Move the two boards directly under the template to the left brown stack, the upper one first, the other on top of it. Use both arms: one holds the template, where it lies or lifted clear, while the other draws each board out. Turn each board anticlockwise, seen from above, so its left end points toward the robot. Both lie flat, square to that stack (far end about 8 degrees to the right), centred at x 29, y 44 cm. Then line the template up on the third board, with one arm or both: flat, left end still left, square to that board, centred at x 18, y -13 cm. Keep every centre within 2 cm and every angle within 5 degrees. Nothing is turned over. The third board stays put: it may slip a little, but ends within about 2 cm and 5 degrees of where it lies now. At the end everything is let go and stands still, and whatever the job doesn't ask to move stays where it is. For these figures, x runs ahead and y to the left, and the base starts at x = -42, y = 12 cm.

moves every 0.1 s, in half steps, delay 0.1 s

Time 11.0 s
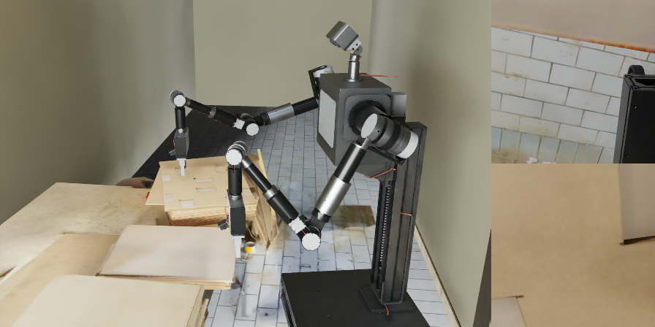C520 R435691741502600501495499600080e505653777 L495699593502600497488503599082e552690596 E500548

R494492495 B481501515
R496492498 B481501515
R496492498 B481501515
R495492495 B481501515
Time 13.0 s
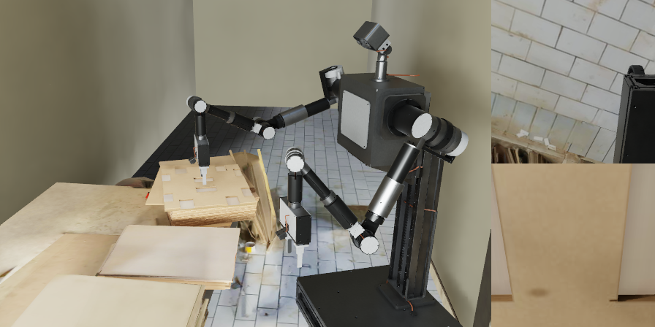C520 R457691717502600501481499598080e521653764 L538699580502600498473503596082e593690591 E500548

R495492495
R497492497
R497492497
R495494495
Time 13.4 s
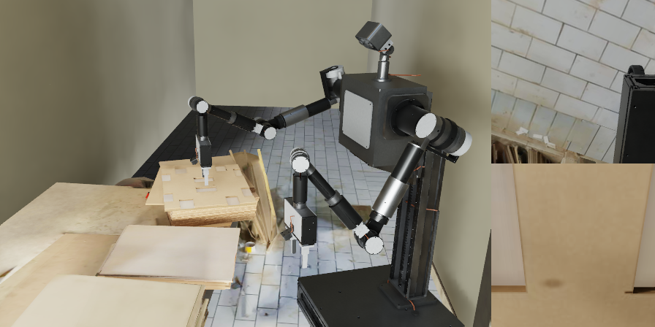C520 R458691716502600501480499598080e522654763 L539699579502600498473503596082e595690591 E500548

R495494495
R496502501
R495514503497500503500
R496516501
R496514499
R495506497
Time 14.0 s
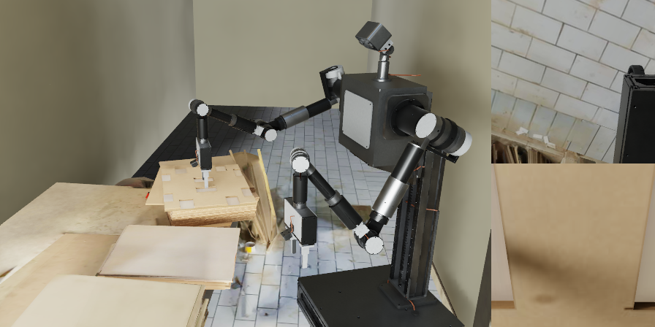C520 R458695717501600500481500598080e522656764 L539699579502600498473503596082e595690591 E500548

R497502495
R497502495
R497502497
R495498497
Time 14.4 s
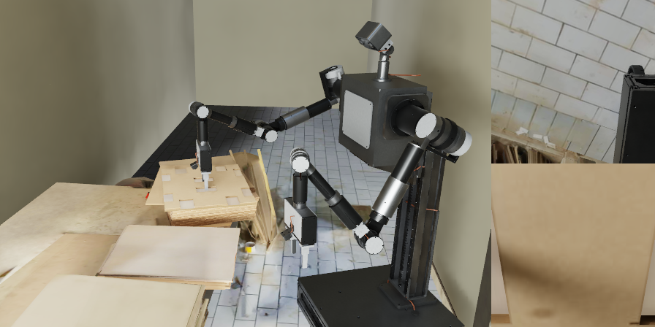C520 R458697717501600500481500598080e523657764 L539699579502600498473503596082e595690591 E500548

R495494495
R497492497
R497492497
R495494495
R495494495
R497492497
R497492497
R495494495
R495494495
R497492497
R495492497
R495492495
R497492495
R497494497
R495494497
R495494497
R495492495
R497492495
R497492497
R495494497
R495494495
R497492497
R497492497
R495494495
R495496497
R495498497
R497496495
R497494495
R495494497
R495494497
R497496495
R497494497
R497494497
R495496495
R495492495499498502460 L488498513506500502500
R497488497499498502460 L478494527510500503500
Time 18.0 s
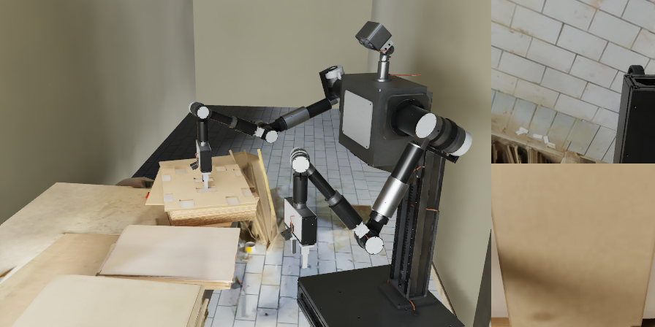C520 R457696717500600500481500598059e523657765 L539699580502600499473501596082e594690593 E500548

R497490497499500504482 L454488556519498507492
R495492495499500504482 L436484580529498509492
R497494497498500501482 L427482590530498510493
R497494497 L422482593530498510494
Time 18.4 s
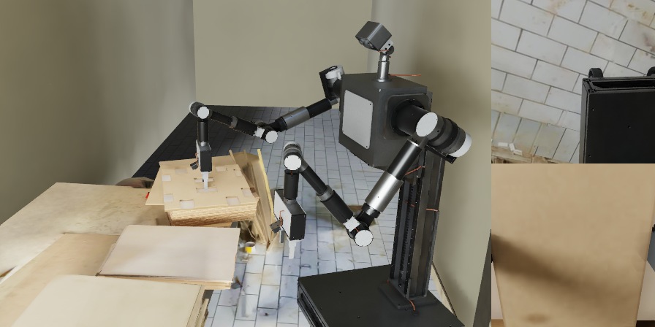C520 R458696717500600500481500598059e523657765 L526696596495598517472482594070e587687602 E500548

R495490495 L423484596530498510493
R495486495 L424484594529498510494
R497476497 L424486594529500510493e478484527
R496468499 L424488594530500510494e486486515
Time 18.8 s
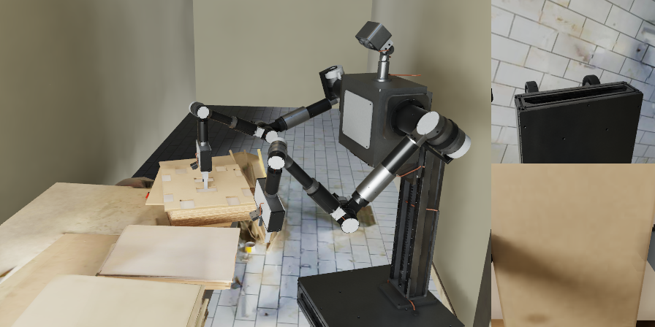C520 R458696718501600501480500598059e522656765 L509693617487591540473458587059e580682614 E500548

R492448514499496502490 L427492590531498508492
R490432530 L426492592531498508493
R484434545499496504490e486484513 L426494594532498511492e494494509
R483442556499494504490e487490519 L426494594534498511493e499500496
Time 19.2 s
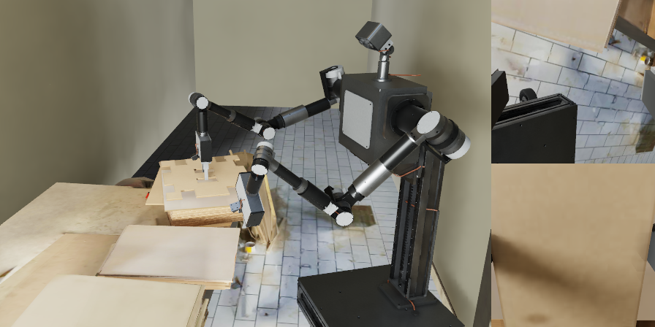C520 R457685724502600501477500597059e520654767 L491690638479577561477436573046e577680619 E500548

R484450562497494503490 L432502588536498512500
R482456568499494504490 L433504590540498513500
R483462572 L447508577541498511500e510510501
R483466574499496502490 L460514564539498510500e518520486
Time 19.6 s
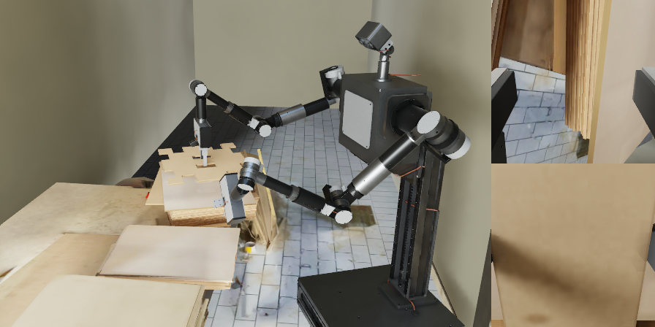C520 R455677739501600501474499596059e516653775 L476690657472552580483415550044e578680621 E500548

R483472572 L481518534525498509500
R484478570497496503490 L494512517515500504500
R487484550e497504520 L496506507508500502500e510510471
R490490530e501502504 Le511510459
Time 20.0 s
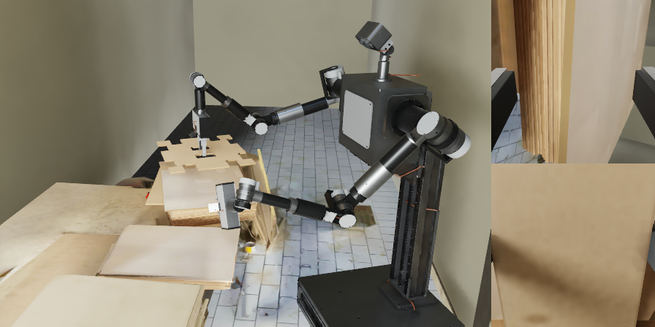C520 R452673755501600501471500596059e514654782 L473693663469539587487408537044e581683619 E500548

R496494509 L502506499
R496494501
R497492497
R497492497
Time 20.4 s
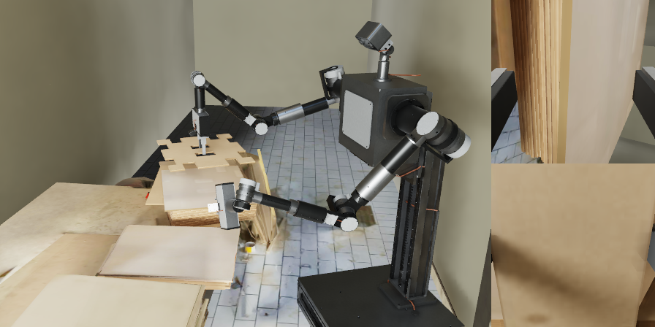C520 R452673756502600500471501596059e514654783 L473693662469540586487408538044e581684616 E500548

R495492497
R495492497
R497492497
R497492497
R495492497
R495494497 L496504514
R497492497 L491506529
R497492497 L486516544e498498491
R497492497 L483522551e497498487
R497492497 L488522538500502500494
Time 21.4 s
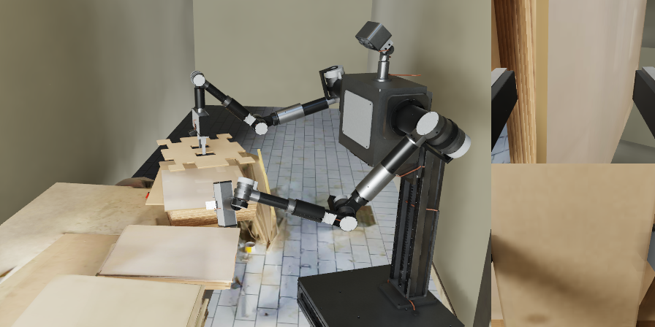C520 R452673756502600500471501596059e514654783 L470696671469540586487408537044e581683616 E500548

R495494497 L492514529500500500494
R497494497 L495504517504500501485
R497492497 L498496508510502503486e504502470
R495492497 L500486500517500506482e508508463
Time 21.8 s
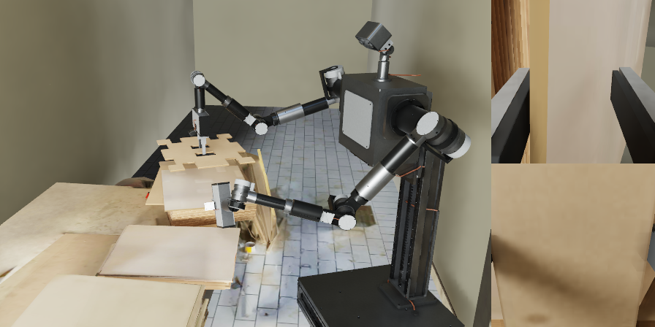C520 R452673756502600500471501596059e514654783 L469697675469536588487407533025e581683616 E500548

R497492497 L503482497521500507484
R497492497 L501474498525500507487
R495492497 L499472498529500509489
R495492497 L498470499527498509492e507506489
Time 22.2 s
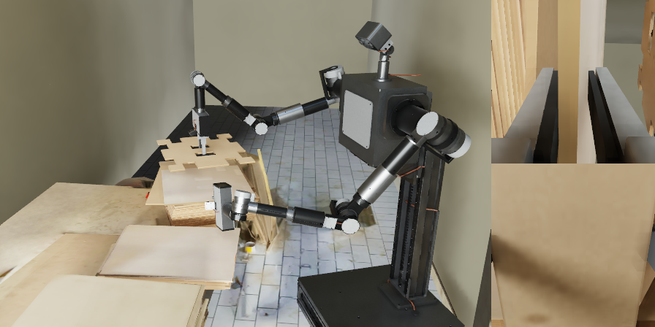C520 R452673756502600500471501596059e514654783 L469691675467515593496401515007e582685613 E500548

R497492497 L500470500525498507494e506504485
R497492497 L502482499517500505496
R497492497 L498486499512500503500
R497494497 L498490499
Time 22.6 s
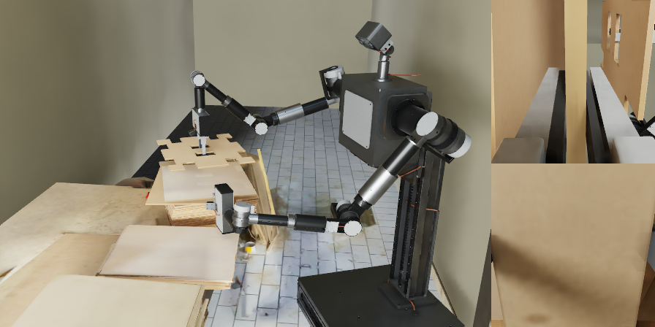C520 R452673756502600500471501596059e514654783 L470688675467502594499400502005e583686612 E500548

R495494497 L500496500e499500489
R495492497 Le501500490
R497492497
R497492497
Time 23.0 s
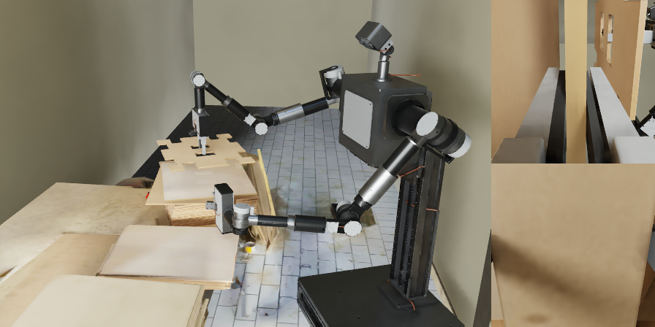C520 R452673756502600500471501596059e514654783 L470688675467502594499400502005e583685611 E500548

R497492497
R497492497
R497494497
R496496499
R498496499
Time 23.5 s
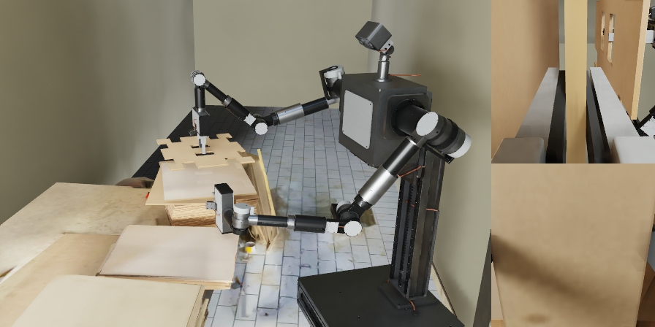C520 R452672756501600500471500596059e514654783 L470688675467502594499400501005e586688612 E500548

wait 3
L507500489500492500496
L511500480500484500496
L526504463502470501496
L538504448502458501496e628582507
L545506448502454501496e638574511
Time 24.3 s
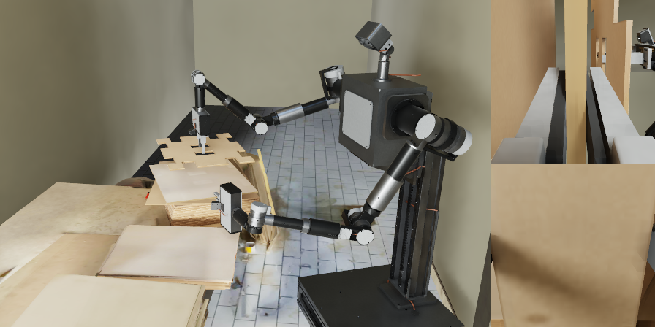C520 R452672756501600500471500596059e514654783 L473686667445500584500400500005e601697615 E500548

L544508451501454502496
L539506454504454501496
L536506458502454501496
L531502461501458502496e598518546
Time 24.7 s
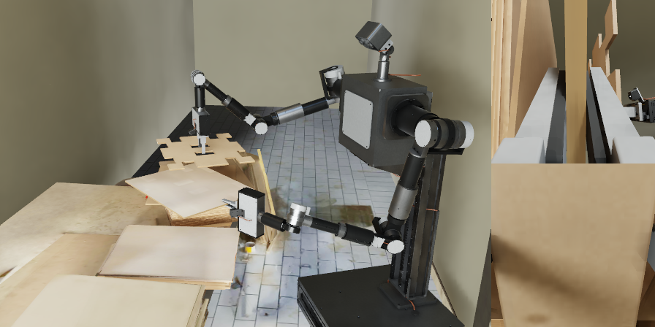C520 R452672756501600500471500596059e514654783 L481687655419499559502400501005e626707625 E500548

L527500460504460501496e584510541
L527504460500462500496
L524504457502464501496
L521500450502466501496e546488570
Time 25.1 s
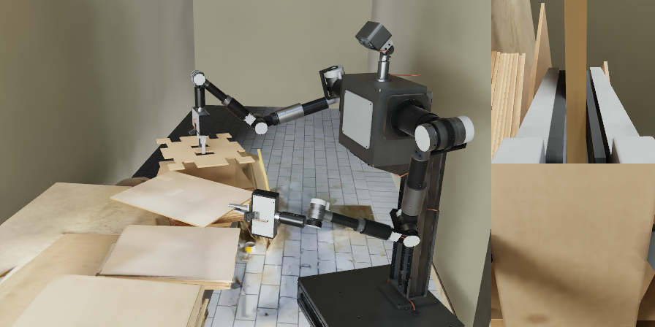C520 R452672756501600500471500596059e514654783 L486687645405497532503400500005e642708640 E500548

L520500445501468498496e536486559
L520502445501470498496
L520502441501470498496
L521502435501474496496e525498509
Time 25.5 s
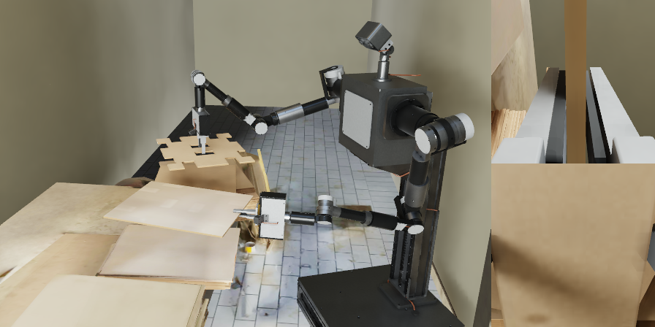C520 R452672756501600500471500596059e514654783 L490687632400498508502400501005e649705652 E500548

L521500435501476496496
L518544441499478498496
L514590448501482498496
L510594463501488496496
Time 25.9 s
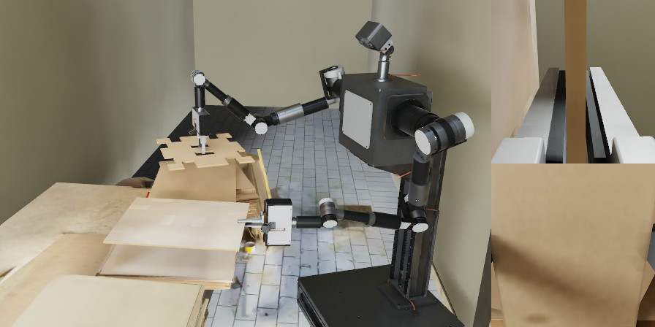C520 R452672756501600500471500596059e514654783 L494697619400500491500400500005e653705653 E500548

L506578477499494498496
L503538490
L502510499
hold
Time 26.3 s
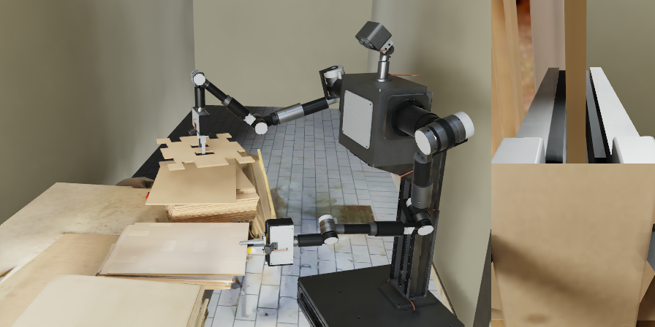C520 R452672756501600500471500596059e514654783 L495706616401501488499400501005e655705650 E500548

hold
hold
L504508499
L509518498
L508522500500498500496
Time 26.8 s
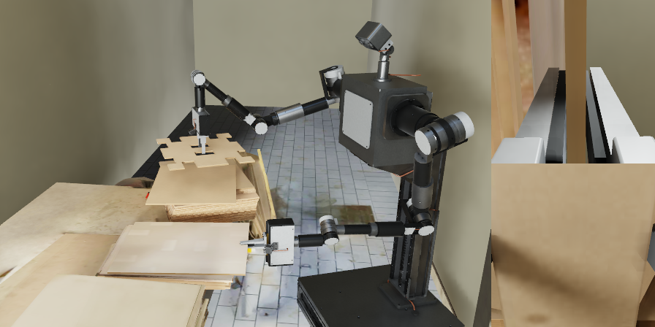C520 R452672756501600500471500596059e514654783 L496708615401501488499400501005e656705650 E500548

L508520500
L504514499
L500512500
L499508502499500498526
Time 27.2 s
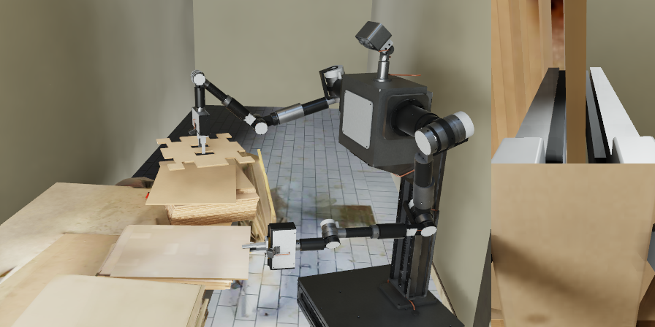C520 R452672756501600500471500596059e514654783 L496710615401500487500400500005e658706649 E500548

L499504502501500498526
L500502500500500500510
hold
hold
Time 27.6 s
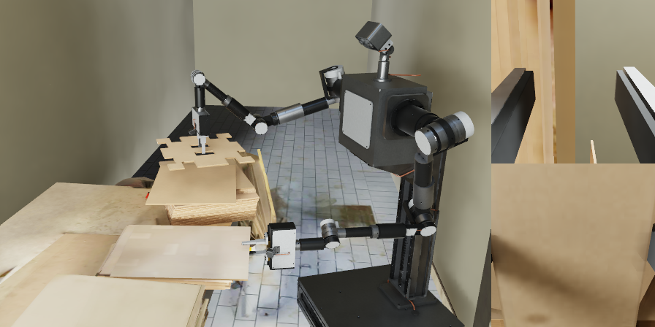C520 R452672756501600500471500596059e514654783 L496710615401500487500400500030e659705649 E500548

hold
L524502504
L548502506
L556506508
L558504509
L536504491500512500470
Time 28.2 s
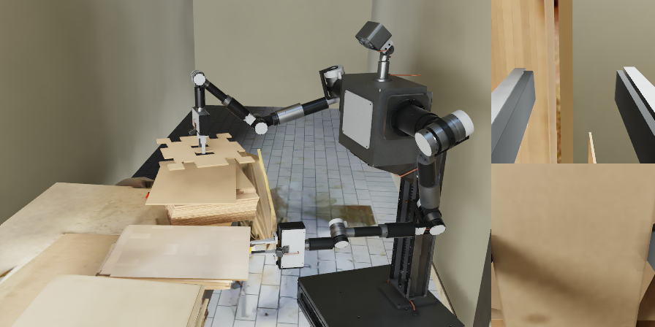C520 R452672756501600500471500596059e514654783 L507710616401500487500400499030e667705644 E500548

L510502471500526500470
L497498470496522499500
L493498478496516499500
L494500490500508500500
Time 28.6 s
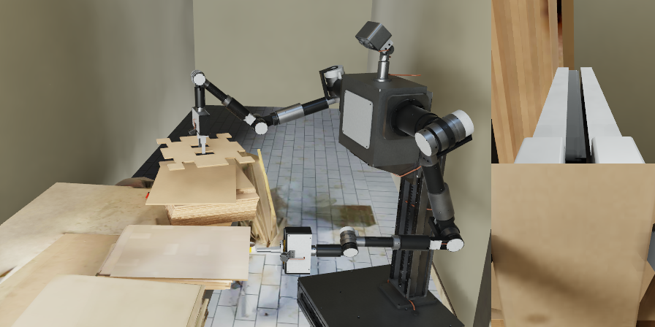C520 R452672756501600500471500596059e514654783 L508710611400500502500400500000e672708625 E500548

hold
L485502502
L470502503
L461500500
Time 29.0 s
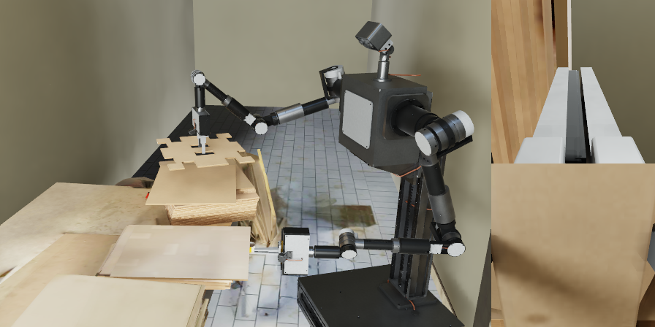C520 R452672756501600500471500596059e514654783 L505709611400500503500400500000e669709620 E500548

L454500500
L454498500
L456498501
L468500502
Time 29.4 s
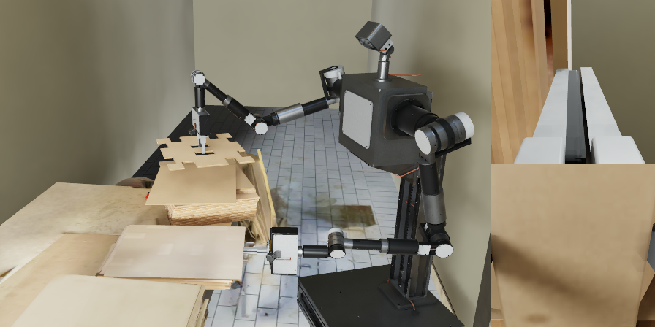C520 R452672756501600500471500596059e514654783 L495709611400500503500400500000e661710621 E500548

L481500501
L492500500
hold
hold
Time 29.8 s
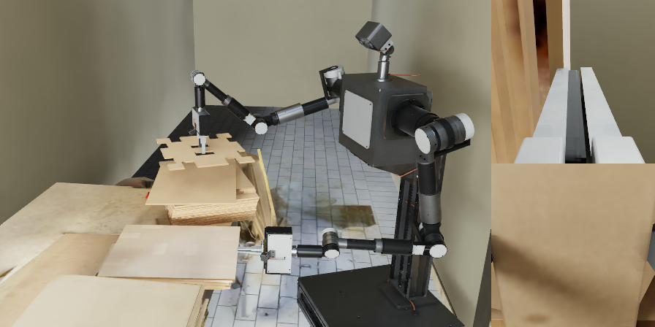C520 R452672756501600500471500596059e514654783 L493709611400500503500400500000e658710620 E500548

hold
L510488501498502499514
L520474501500502500505
L529446524500514500506
L535426548500526500514
L511434569500536500521
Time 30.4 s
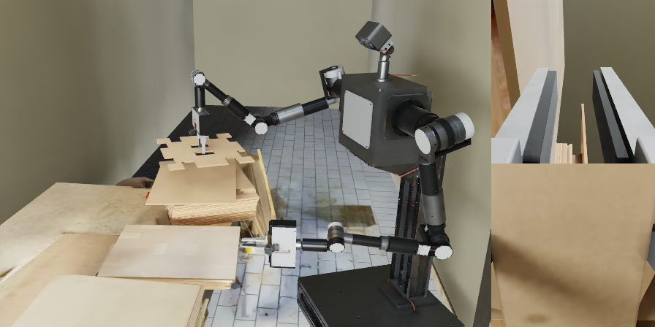C520 R452672756501600500471500596059e514654783 L498698616401500513500400500016e659709610 E500548

L488454586498544499518
L473466586495546495512
L464480583493546488509
L458486580487542486500
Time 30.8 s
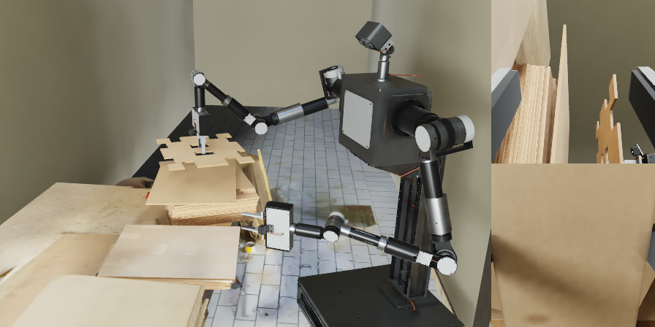C520 R452672755501600500470500596059e514654783 L494691635411506546494400502043e645701580 E500548

L457490578486540484500
L455490577484540483500e340384383
L452494572479540484500e332366408
L451498570477538484500
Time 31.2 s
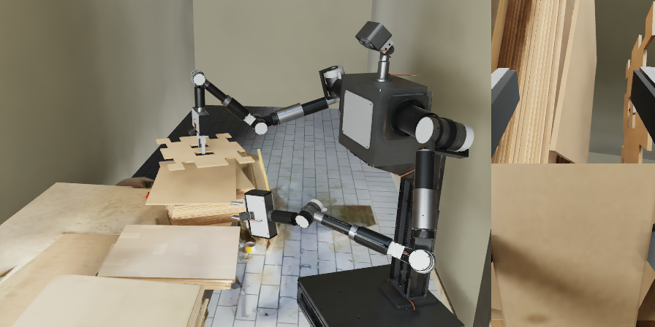C520 R452672755501600500470500596059e514654783 L485691653431524569482403516043e614682559 E500548

L448496571477536484500
L448498571477534486500
L448498571478532488500e385472590
L460500556486522492500e424496583
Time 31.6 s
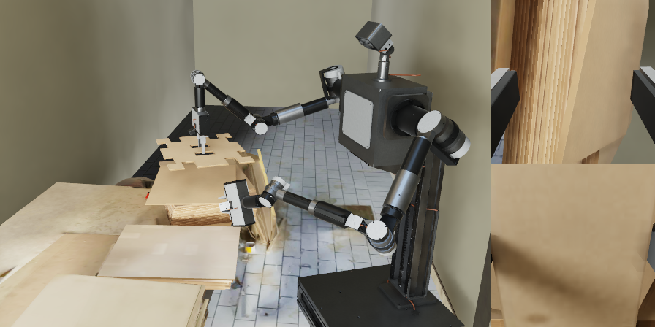C520 R452672755501600500470500596059e514654783 L475694667456546577478411540043e588665562 E500548

L472498542493512496500
L487500519497506497500
L497496505
hold
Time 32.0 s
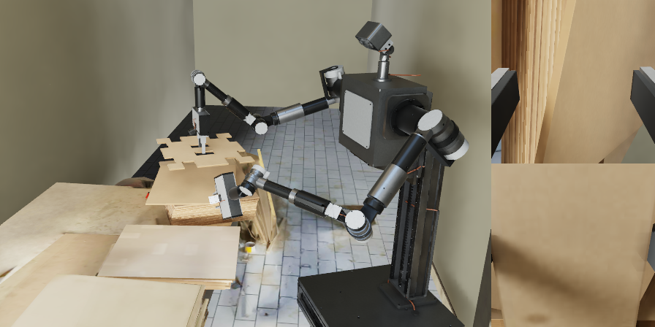C520 R452672756501600500471500596059e514654783 L471693673462549578478413543043e578664572 E500548

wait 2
L493508513
L487512528
L481520541
L477528548e484526560
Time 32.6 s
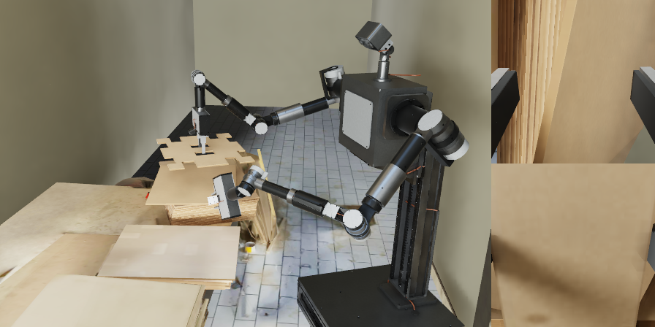C520 R452672756501600500471500596059e514654783 L469696678462549578477413543043e576665576 E500548

L483522541500500500495e490526555
L489514532
L494504517505500503485
L498494506511500507486
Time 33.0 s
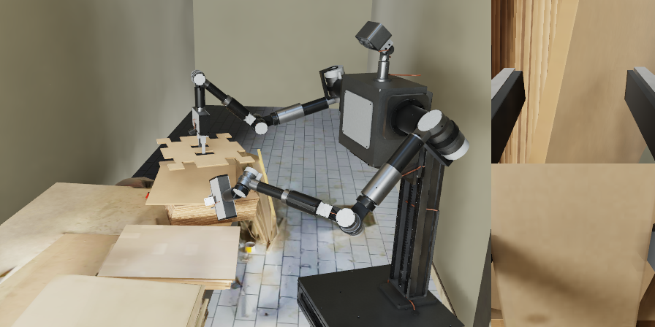C520 R452672756501600500471500596059e514654783 L466699684461547579479412543027e575669584 E500548

L502484501518500509483
L500472500528500511485
L501466498534500513485
L501464498535500515487
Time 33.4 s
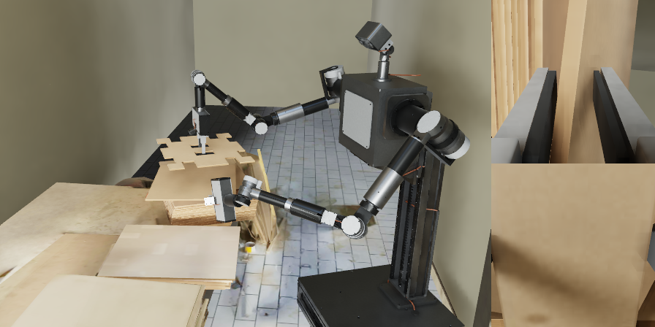C520 R452672756501600500471500596059e514654783 L466693685458527587490404526010e580676588 E500548

L498462499534498513491e531550549
L498464499530498510493e525542554
L498472501523498508495
L498480501515498506500
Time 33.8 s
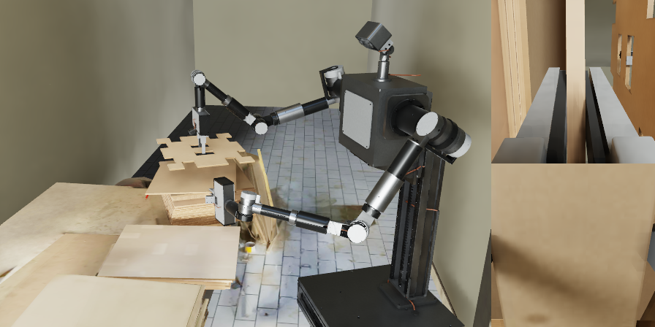C520 R452672756501600500471500596059e514654783 L466689684456506590497400505005e585684596 E500548

L499486502508500502500
L500496500
hold
hold
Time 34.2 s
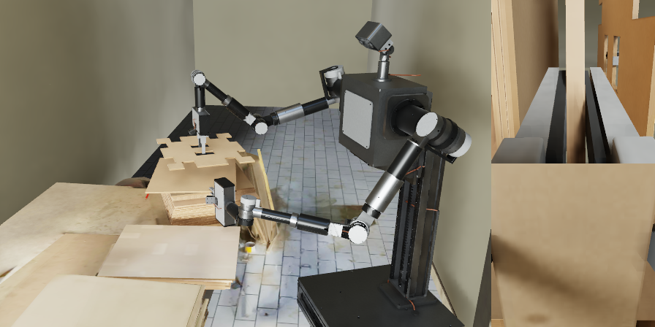C520 R452672756501600500471500596059e514654783 L466687685456502590499400502005e585685596 E500548

hold
Le494488476
Le486474451
Le482466444
Le481460447
Le478456451
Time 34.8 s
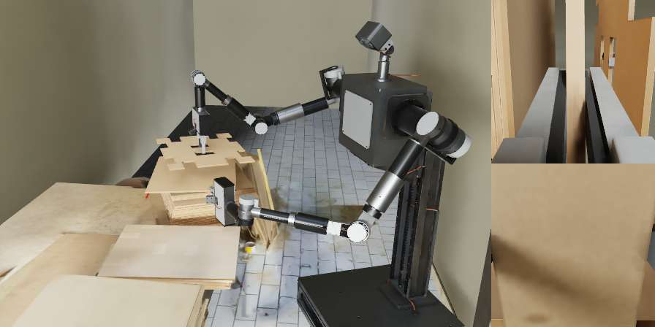C520 R452672756501600500471500596059e514654783 L466686685456501590498400501005e583680588 E500548

Le482466466
hold
hold
hold
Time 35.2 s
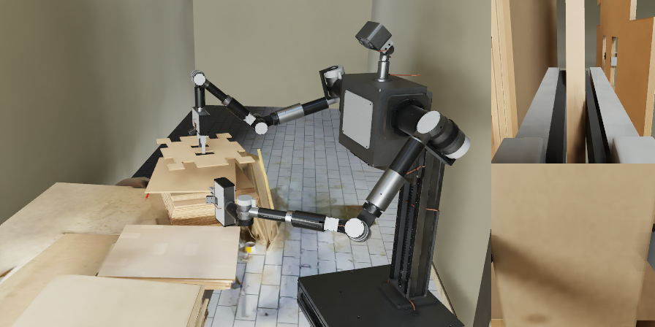C520 R452672756501600500471500596059e514654783 L466687684456502590499400502005e581675582 E500548

hold
L505500489499494502496
L511500480499488502496
L526502463500478500496
L536504448501470498496
